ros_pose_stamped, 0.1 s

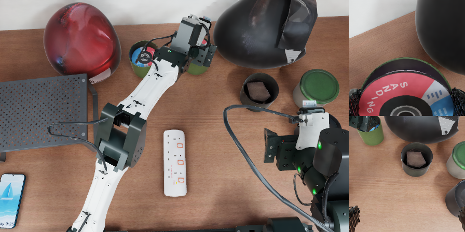R 226 -245 292, 77 0 -64, 1 -100 0, 91. L 588 -79 107, 64 -35 -68, -49 -87 0, 89. Camera 42 10 909, 36 0 -93, -4 -100 -1
right_pose: {position: {x: 0.2262, y: -0.2452, z: 0.2916}, orientation: {x: -0.907, y: -0.005, z: -0.422, w: 0.000}}
right_gripper: {position: 0.0909}
left_pose: {position: {x: 0.5880, y: -0.0794, z: 0.1071}, orientation: {x: 0.888, y: -0.230, z: 0.385, w: 0.100}}
left_gripper: {position: 0.0892}

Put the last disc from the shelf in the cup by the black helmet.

right_pose: {position: {x: 0.2264, y: -0.2455, z: 0.2914}, orientation: {x: -0.906, y: -0.004, z: -0.422, w: 0.001}}
right_gripper: {position: 0.0911}
left_pose: {position: {x: 0.5888, y: -0.0795, z: 0.1090}, orientation: {x: 0.887, y: -0.230, z: 0.388, w: 0.100}}
left_gripper: {position: 0.0912}
